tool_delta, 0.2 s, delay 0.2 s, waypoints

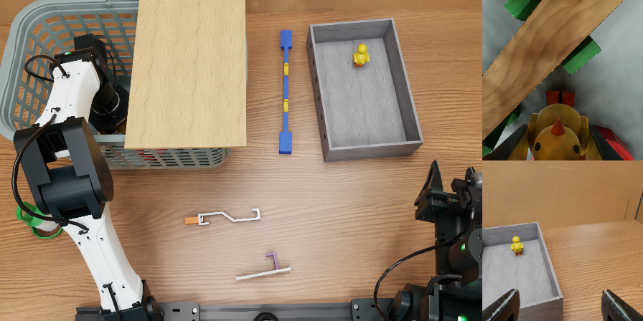R 334 670 219, 20 16 97, 98 0 -21, 54. L -306 854 400, 0 100 -1, 70 0 71, 36. Camera 895, -3 94 34, 100 4 0

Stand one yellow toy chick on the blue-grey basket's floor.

R500499500500500500501 L501500499498501501513
